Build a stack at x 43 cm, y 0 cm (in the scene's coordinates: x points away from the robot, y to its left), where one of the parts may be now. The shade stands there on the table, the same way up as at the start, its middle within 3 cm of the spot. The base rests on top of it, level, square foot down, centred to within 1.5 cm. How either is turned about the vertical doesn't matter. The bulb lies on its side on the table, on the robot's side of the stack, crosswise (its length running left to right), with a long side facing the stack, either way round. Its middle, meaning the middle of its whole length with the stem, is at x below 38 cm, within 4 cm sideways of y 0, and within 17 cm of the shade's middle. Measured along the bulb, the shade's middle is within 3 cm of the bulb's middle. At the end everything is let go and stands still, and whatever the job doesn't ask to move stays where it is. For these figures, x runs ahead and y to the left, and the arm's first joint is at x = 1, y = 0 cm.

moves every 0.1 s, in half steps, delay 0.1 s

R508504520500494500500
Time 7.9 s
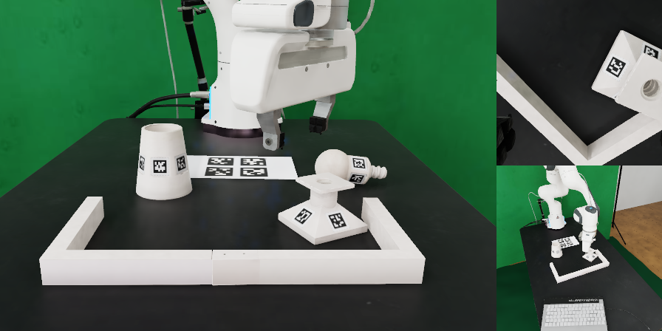C518 R513535381499600502560499580080e496413474

R515506539500486500500
R530510576498468501500
R536512597497452499500
R542516617497436499500
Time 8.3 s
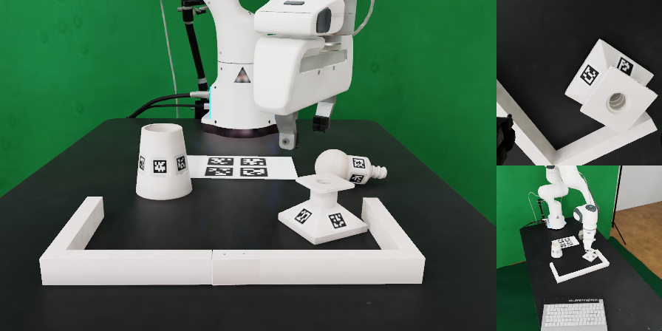C518 R518537395499600502540499592080e497410479

R540516618497428499500
R540516618499426498500
R543516619499426496500
R537514606499442498500
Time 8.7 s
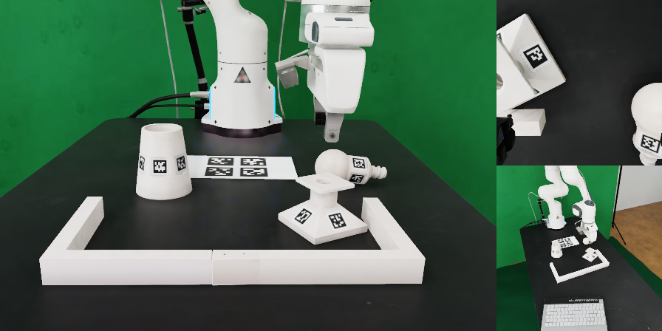C518 R529542422500600501480499598080e499404490

R533512594497456499500
R523508564497472499500
R516506545499484498500
R505502517500494500500
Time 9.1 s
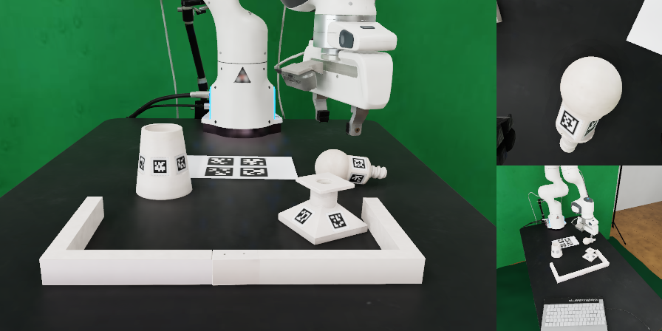C518 R533544435500600500462500593080e501402494

hold
hold
hold
hold
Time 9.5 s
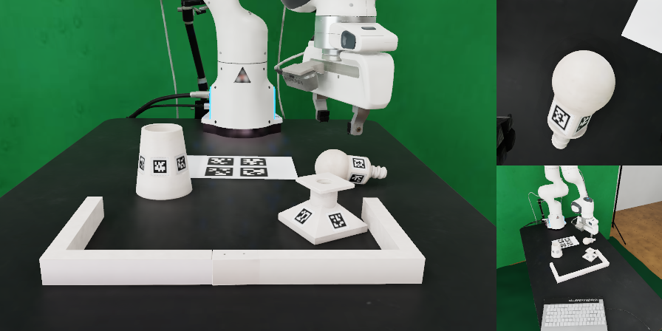C518 R534543435500600500462500592080e501403493

R499518498500502500500
R499538496500506500500
R500564496500508500500
R502572493500508500500
R502558495
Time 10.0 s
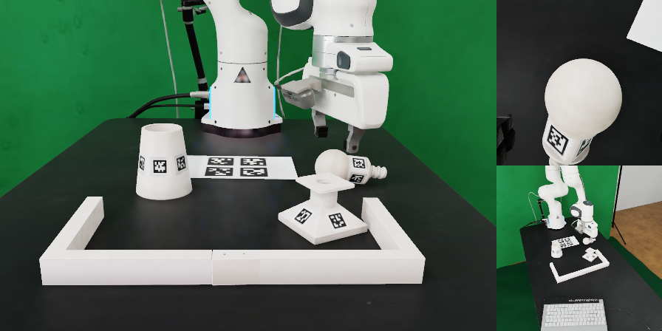C518 R533554435500600501467499594080e502407484

R503542497
R501526497
R502522499
R501518497
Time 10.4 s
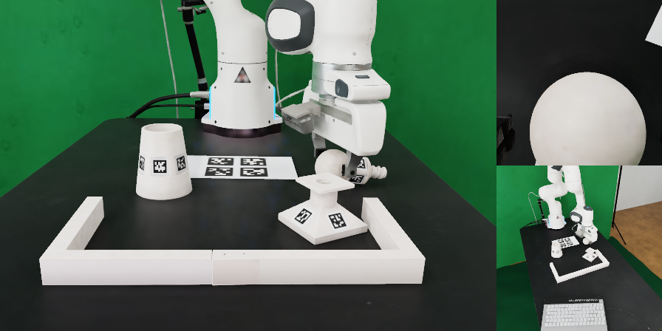C518 R533561435500600500467499594080e505412476

R501514497
R502508499500500500477
R500504500500500500477
R500502500499500498460
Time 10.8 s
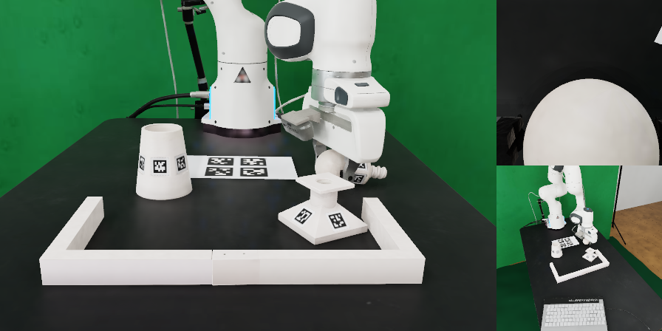C518 R533563435500600500467499594059e506413475

R500502500499500498460
R500502500500500500460
R500502500500500500460
R500502500500500500460
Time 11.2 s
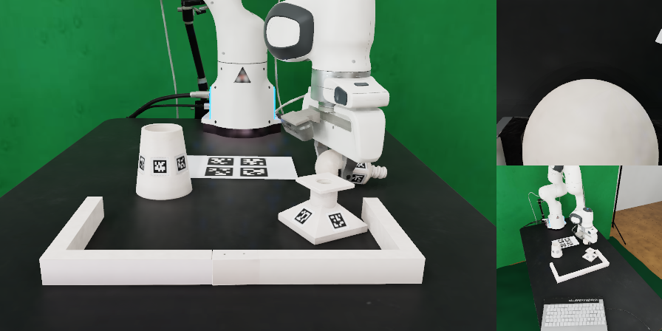C518 R533563435500600500467500594058e505413475

hold
R496482500
R492464501
R460446507
R433442516500502500490
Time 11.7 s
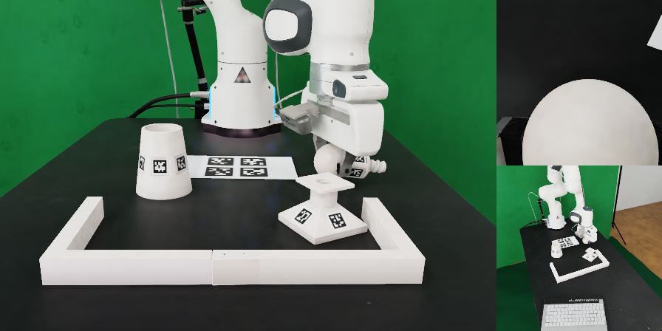C518 R531557435500600500467500594058e502410479

R400462525500506500490
R388478527500506500490
R388498527500506500490
R393508523
